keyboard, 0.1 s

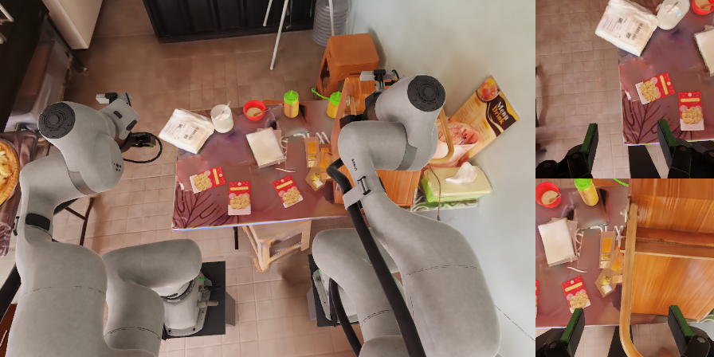R 256 692 545, -4 87 49, 100 0 8, 86. L -395 711 500, -3 89 46, 100 -1 8, 63. Camera 1103, -2 88 47, 100 2 0

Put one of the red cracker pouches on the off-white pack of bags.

L> d9 f23 w7 k2 l1 x41
